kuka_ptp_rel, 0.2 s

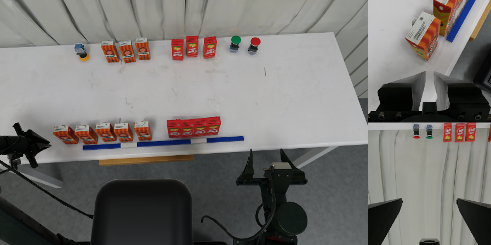R joints -12 12 3 4 -12 -1, 253 -269 261, 100 -1 -8, 1 100 0, 79. L joints 40 126 83 -51 31 -82, 355 420 76, 29 -44 -85, -85 -53 -2, 13. Camera 61 -48 927, 39 -1 -92, -2 -100 0

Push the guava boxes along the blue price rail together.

R: GRIP(79.6)
L: PTP_REL {A1 -0.57, A2 7.57, A3 10.01, A4 -6.74, A5 -1.30, A6 8.47}
L: GRIP(11.7)
